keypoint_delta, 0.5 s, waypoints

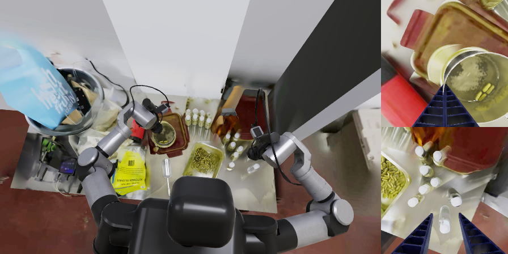R 304 1100 245, -9 97 24, 94 0 34, 46. L -168 1229 405, 15 98 15, 71 0 -71, 2. Camera 1293, 1 95 31, 100 -1 0

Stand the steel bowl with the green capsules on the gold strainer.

R500500500496500498504500502 L500501500519499479480499518
